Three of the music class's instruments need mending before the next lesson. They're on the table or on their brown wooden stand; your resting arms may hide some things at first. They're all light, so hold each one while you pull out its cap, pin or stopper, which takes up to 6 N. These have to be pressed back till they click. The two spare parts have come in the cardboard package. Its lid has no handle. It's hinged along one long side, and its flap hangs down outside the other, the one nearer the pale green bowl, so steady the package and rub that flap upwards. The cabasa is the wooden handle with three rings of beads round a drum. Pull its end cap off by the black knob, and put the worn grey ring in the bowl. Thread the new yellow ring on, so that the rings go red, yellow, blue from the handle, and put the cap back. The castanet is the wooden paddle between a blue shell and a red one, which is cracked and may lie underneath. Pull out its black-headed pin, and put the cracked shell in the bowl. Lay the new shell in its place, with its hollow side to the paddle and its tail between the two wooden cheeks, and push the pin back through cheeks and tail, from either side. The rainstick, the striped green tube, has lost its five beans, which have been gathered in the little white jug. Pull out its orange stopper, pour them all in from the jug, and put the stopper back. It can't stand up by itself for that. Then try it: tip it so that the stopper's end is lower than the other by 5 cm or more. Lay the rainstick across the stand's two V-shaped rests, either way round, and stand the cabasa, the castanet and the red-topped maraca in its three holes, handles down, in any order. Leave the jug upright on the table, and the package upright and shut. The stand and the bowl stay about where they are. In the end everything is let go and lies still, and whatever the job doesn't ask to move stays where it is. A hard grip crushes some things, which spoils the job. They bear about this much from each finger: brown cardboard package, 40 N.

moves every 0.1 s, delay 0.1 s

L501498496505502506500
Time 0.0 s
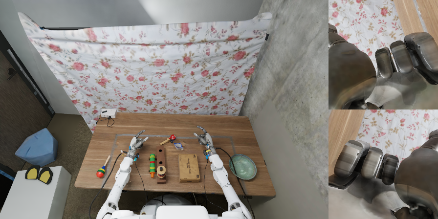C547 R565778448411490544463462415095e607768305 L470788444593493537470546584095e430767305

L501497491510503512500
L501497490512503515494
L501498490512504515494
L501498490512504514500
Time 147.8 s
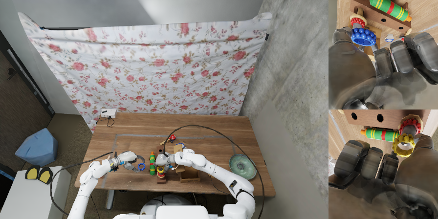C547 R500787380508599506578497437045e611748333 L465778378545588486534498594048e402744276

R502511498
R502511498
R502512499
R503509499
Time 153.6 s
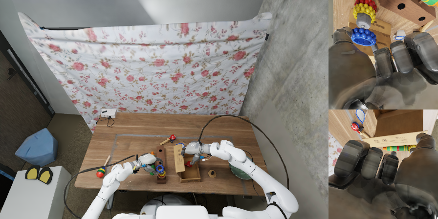C547 R545757383498600499560500420051e642720309 L496785377542590489533496594048e408754278

R527510500498504501500 L509505499
R526516500498504500500 L505502499
R527520500498504502500e500519480
R534525501497506502500e496539479
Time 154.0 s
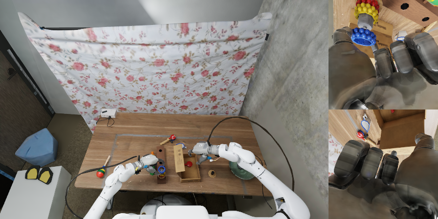C547 R556761384496600499556501417049e645715299 L499787377542590489533496594048e409755278

R520518498497504504500
R518518499498504503500
R522523501498504502500e493532487
R526529501498505502500e491535486
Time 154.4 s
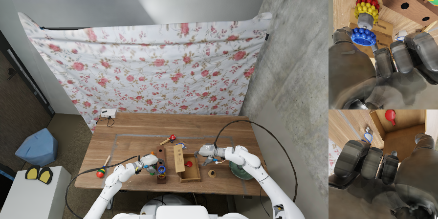C547 R566769385494600496551500414049e643726293 L499787377543590489533496594048e409755278

R515518501499503503500
R515519500499503503495
R519524501499503502495
R524532501498504502500
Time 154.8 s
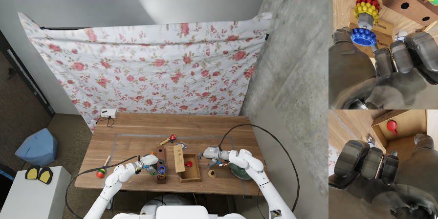C547 R574777385491600496548500412046e641734289 L499787377543590489533496594048e409755278

R515521500498503502500
R514521500498503502500
R517526501499503502500
R521533501499504502500
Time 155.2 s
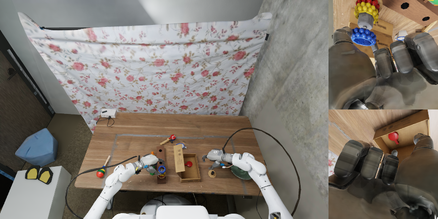C547 R581786386490599495544500410044e640738287 L499787377543590489533496594048e409755278

R513523499499503502500
R512523499498502502500
R516527500499502502500
R519531501499503502500
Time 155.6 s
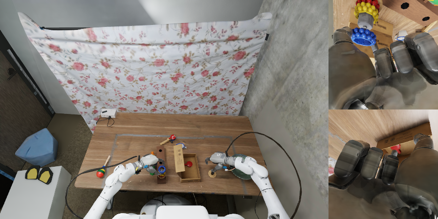C547 R588797386488599494541500409044e639741285 L499787377543590489533496594048e409755278

R512521501499503502500
R509517501499502502500
R508516502500502502500
R509516501
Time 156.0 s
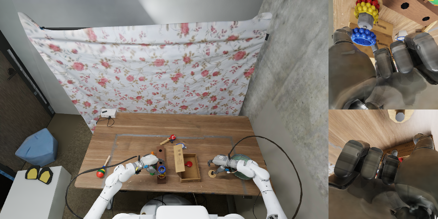C547 R593805387486599493538499408044e637743285 L499787377543590489533496594048e409755278

R506513501
R505510501500501501500
R504508501
R503506501
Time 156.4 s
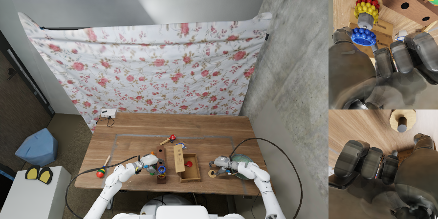C547 R596810387485599493537499407044e636745286 L499787377543590489533496594048e409755278

R502506501500501501500
R502506501
R503507500
R501504501
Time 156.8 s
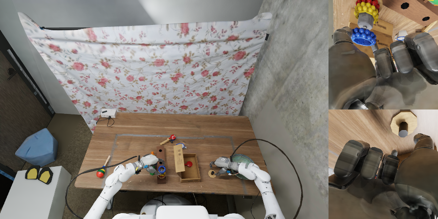C547 R598813387485599493536499407044e636746286 L499787377543590489533496594048e409755278

hold
hold
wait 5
L500503500500500498490
L500506500500500495490
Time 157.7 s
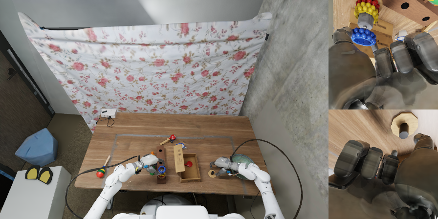C547 R598814387484599494536500407044e636746287 L499786377543590489533496594048e410755278

L499512499499500496490
L499514499
L499511499
L499509499
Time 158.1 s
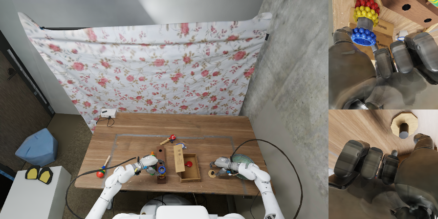C547 R598814387484599494536500407044e636746287 L499790377547588489533494594048e411756278

L499509500
L500509500
L500509500
L499505500
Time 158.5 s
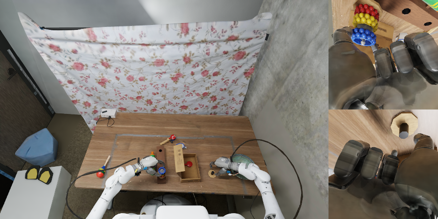C547 R598814387484599494536500407044e636746287 L499793377547588489533494594048e411757278

L499503500
hold
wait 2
L499504499
L499506500
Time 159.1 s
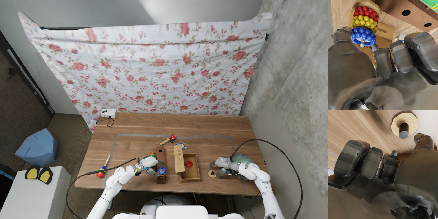C547 R598814387484599494536500407044e636746287 L499794377547588489533494594048e411757278

L500505500500500500520
L500503499500500500520
L500501499500500500518
hold
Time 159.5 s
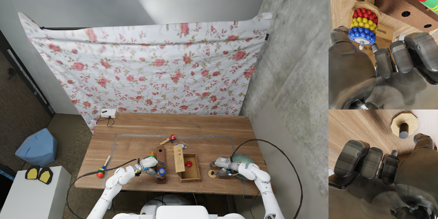C547 R598814387484599494536500407044e636746287 L499795377547588489533494594060e411757278

hold
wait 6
R501509501 L496489502
R501518502 L493477502
R500521501 L486473504
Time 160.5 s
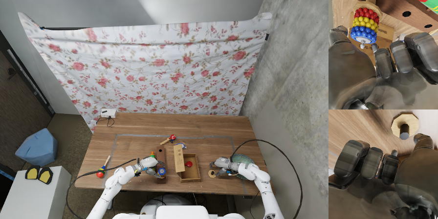C547 R598816388484599494536500407044e635747288 L498793377547587488533495594062e411757277

R498518501 L482476503
R498514501 L472483502
R498512500 L465488501
R499509500 L464494502
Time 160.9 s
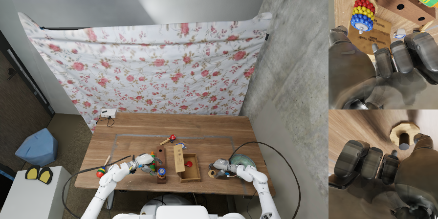C547 R598823388484599494536500407044e633749289 L491784377547587488534494594062e407753277

R500506500 L464495502
R500503500 L465494501
R500502500 L466494502
L478496502
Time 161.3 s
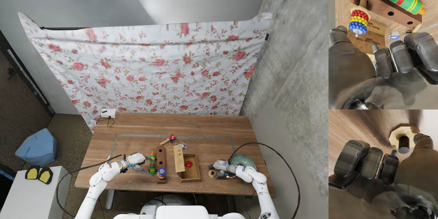C547 R597825388484599494536500407044e632750290 L477781377547587489534494594062e405749275

R500501500499500500460 L482497502
R500501500499500500460 L483497500
R501501500500500500487 L482497501
R501501499500500500487 L486497501
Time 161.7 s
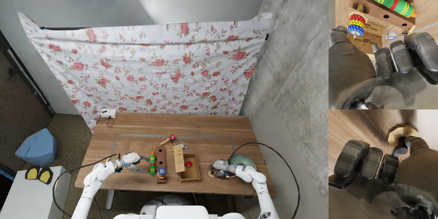C547 R597825388484598493536500407016e632750290 L470780377547588489534494594062e403747275

R501501499500501500487 L488498501
L490498501
L491499501
L492498501
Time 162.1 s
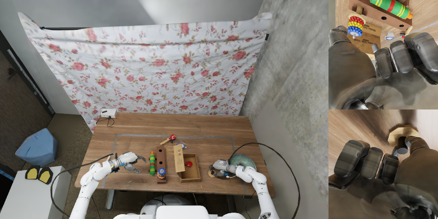C547 R597825388484598494535500406016e632750290 L466779377547588489533494594062e403746275

L491498500
L493498500
L496500501
hold
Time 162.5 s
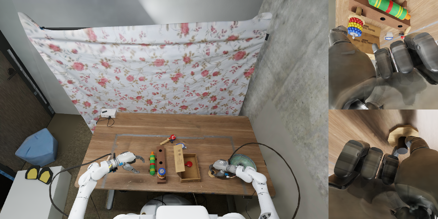C547 R597825388484598494535500406016e632750290 L464778377547588489533494594062e402745275

hold
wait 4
R500487500
R500473500
R494462505501498500490
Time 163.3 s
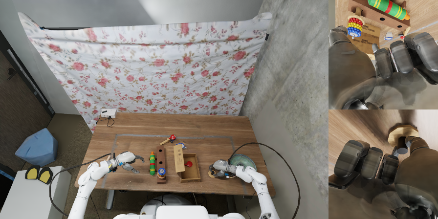C547 R597823387483598493535499406016e633750289 L463778377547588489533494594062e402745275

R488461508
R477457510501497500490
R470451511502496501490
R467448513502495501490
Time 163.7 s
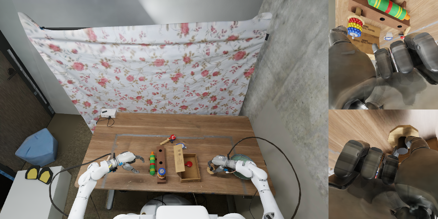C547 R591808389483598491537498407016e636746289 L463778377547588489533494594062e402745275

R467447513502495500490
R465448512503495500490
R463448511503495501490
R462450510502495501490
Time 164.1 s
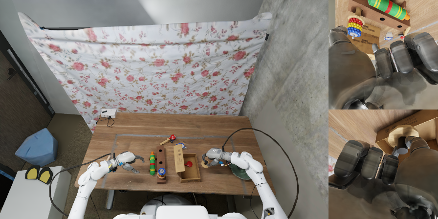C547 R577789392482598491542500409016e637742294 L463778377547588489533494594062e402745275

R461450510502494501490
R458451509503494501490
R456453508503494501490
R452457505503493501490
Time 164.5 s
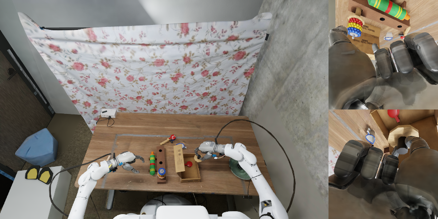C547 R562773395481598490548500412016e636740303 L463778377547588489533494594062e402745275

R449460503503492501490
R452469500503492501490
R457477498503493501490
R461484497502494501490e490498523
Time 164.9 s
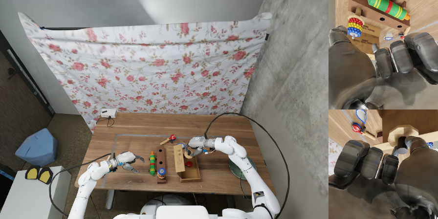C547 R544761395482598490555502417016e632741314 L463778377547588489533494594062e402745275

R475488498502495501490e495495515
R475494496502495501490
R469499494502495501490
R461502490501493501490
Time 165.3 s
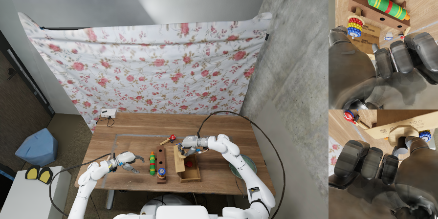C547 R534760393482598491560504420016e628741320 L463778377547588489533494594062e402745275

R474499494501495501490
R477504493501495500490
R474510491501495500490
R467514486501494500490
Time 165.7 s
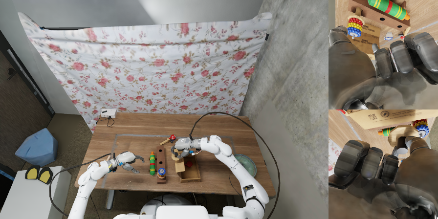C547 R523762390483598490566504425016e624744324 L463778377547588489533494594062e402745275

R477507490501496501490
R479509489501495501490
R478516489501495500490e492505504
R475520485500494500490
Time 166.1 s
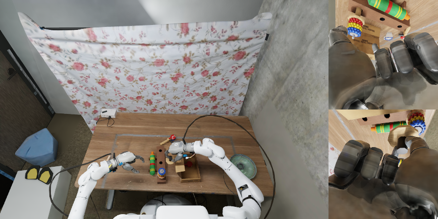C547 R514768386483598490570505429016e619748325 L463778377547588489533494594062e402745275

R482513489500496500490
R486510491500497500490
R487509492501497500490
R488510491500497500490
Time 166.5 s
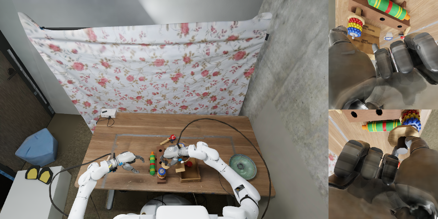C547 R507774382485598490574504433016e617750326 L463778377547588489533494594062e402745275

R490508493500497501490
R492506495
R493505496500498500490
R494504496
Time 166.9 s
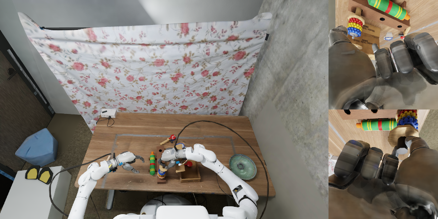C547 R504778379485598489576504435016e615752326 L463778377547588489533494594062e402745275

R495503497
R495502497501499500490
R494502496
R495500497
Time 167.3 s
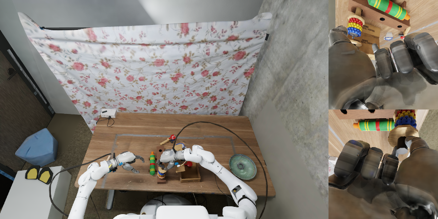C547 R502780378487598489577503436016e614753326 L463778377547588489533494594062e402745275

R497499499
R499498500
R499498500
R499497500
R499497501
R499498501
hold
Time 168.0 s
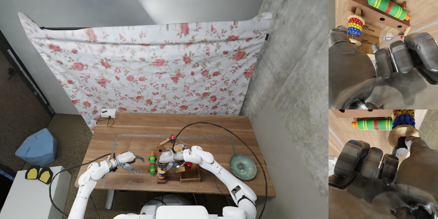C547 R501781377486598489577504436016e613753325 L463778377547588489533494594062e402745275

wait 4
R500505499
R500509499499500500490
R501513498
R501513499
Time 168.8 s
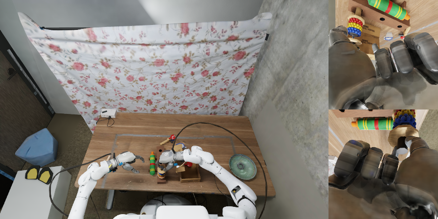C547 R501782377486598489577504436016e613753325 L463778377547588489533494594062e402745275

R500511499
R500510499
R500508499
R500508498
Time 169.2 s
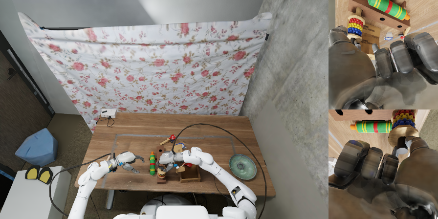C547 R501785377486598489577504436016e613754324 L463778377547588489533494594062e402745275

R500509499
R501511498
R501507498
R501505498
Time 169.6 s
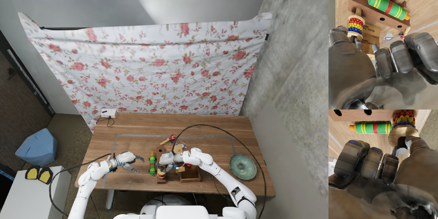C547 R501787378485598489577504436016e613755324 L463778377547588489533494594062e402745275

R501505499
R501505499
R502505498
R502505498
R502504498
R502504498
R502504498
R502504499
R502504499
R502504499
R502504499
R502504499499500499524
R502504499499500499524
R502504499499500499517
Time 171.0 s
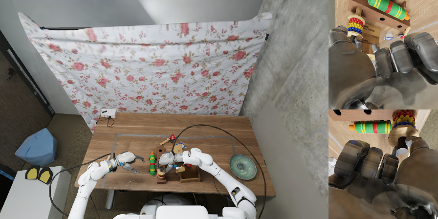C547 R501788377485598489577504436025e613755324 L463778377547588489533494594063e402745275

hold
hold
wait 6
R501492501 L506505512499496500496
R502484502 L512511524498493500500
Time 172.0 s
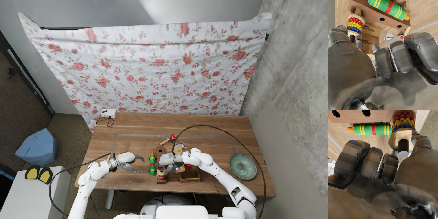C547 R501789377486598488577503436034e613755324 L463779378547588489532495595063e402745276

R501477503 L518513529498492499500
R499480503 L515508520498495499500
R501482500 L515508520498495499500
R504481496 L516511526498493499500
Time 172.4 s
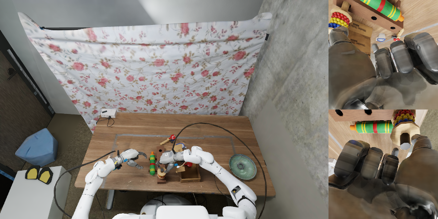C547 R502783377487598487577502436034e614753325 L468784388548587491523498597061e404749279

R505478495 L519513529498492499500
R503484496 L515508520499495499500
R508486488 L516507520499495499492
R513486479 L516511527498492499492
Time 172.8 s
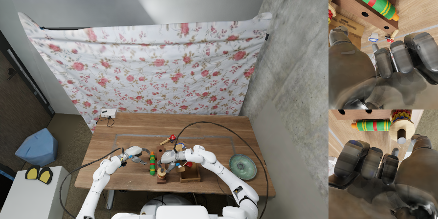C547 R505778375487598488577502436034e616752324 L473788398549587493513500599059e408753284

R517485474 L520513530498492498500
R512490482 L516507520499495498500
R513496481 L514508521498494499500
R516499477 L515511527498492500500
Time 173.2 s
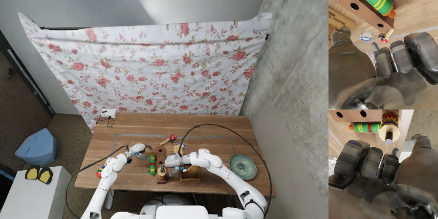C547 R511774367487598488577503436034e623749318 L478793407550586496503503600053e412758290

R518500472 L520512530498492499500
R512500480 L515508520498495498500
R512505480 L514508521498495498492
R514509477 L515512527498492499492
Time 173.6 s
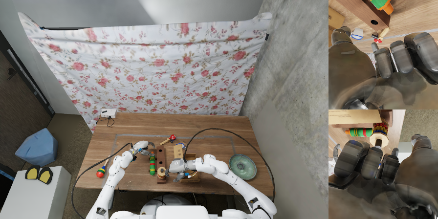C547 R517775358487598488577503436035e631746309 L483797417551586498494506600051e418762296

R517514472 L520513531498491499500
R511510480 L516508520498495499500
R505504490 L515508521498495499500
R499498497 L514511528498492499500
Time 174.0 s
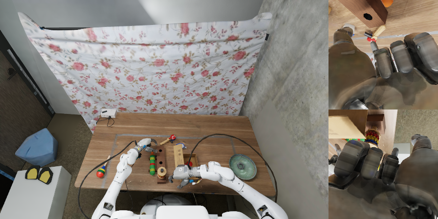C547 R523779351487598488577502436035e636741300 L488802427552585501484509598045e425765303

R498497499 L520513530498492499500
R497497499 L516508520498495499500
R498497500 L515508521498494499500
R498497500 L514512528498492499500
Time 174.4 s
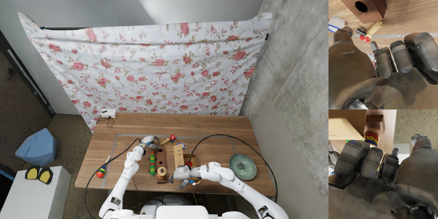C547 R523780351487598488577502436035e637741299 L493806437552585504474512596045e433766311

R498497500 L519513529498492499500
R499498500 L515508521498495499500
R499499500 L513506517498496499500
L510507517499495500500
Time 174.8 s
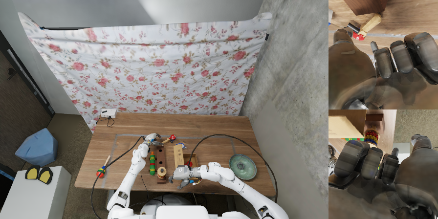C547 R522779350486598488577503436035e637741299 L498811446553585506466515593045e442766318

L511506516499496500500
L510505512499497500500
L506503511499497500500
L506503508
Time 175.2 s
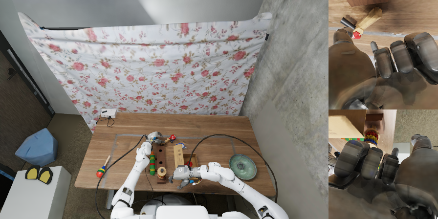C547 R522779350486598488577503436035e637741299 L501813452552585508460516590045e447765323

L505503507499498499500
L505503507
L505502506500498500500
L505502506
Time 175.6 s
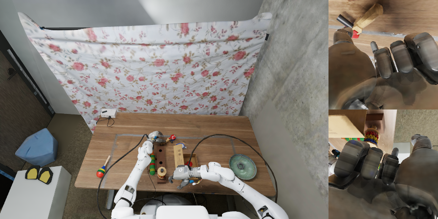C547 R522779350486598488577503436035e637741299 L502815455553585508458517589045e450764325

L505502504500499500500
L502501502
hold
hold
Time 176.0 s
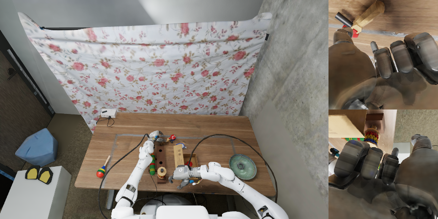C547 R522779350486598488577503436035e637741299 L503815456552585509457517589045e451764327

hold
L504509499
L506516499
L506516497
L505513499
L505511500
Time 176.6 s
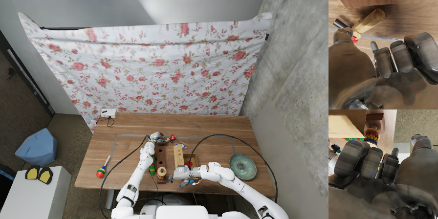C547 R522779351486598488577503436035e637741299 L504820456552585509457517589045e453764327

L505511500
L504506499
L503504500
L504505500
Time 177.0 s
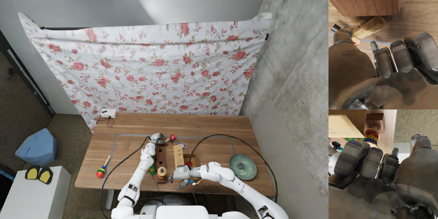C547 R522779351486598488577503436035e637741299 L506823456552585509457517589045e454763328

L504507500
L505507500
L504506500
L503504500
